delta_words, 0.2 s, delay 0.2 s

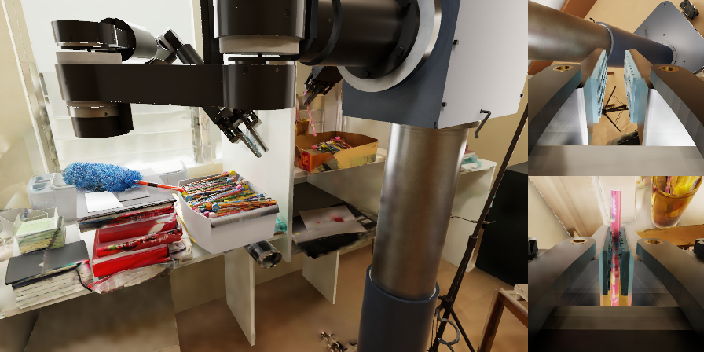R 150 90 1074, -38 67 63, 91 13 40, 5. L -11 173 698, 60 72 -35, -76 65 3, 13. Camera 517, 0 33 95, 100 0 0

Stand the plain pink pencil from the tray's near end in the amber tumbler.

R right 10 up 10 away 57 tipaway 13 cw 1 tipright 7 close 4 L right 0 close 1
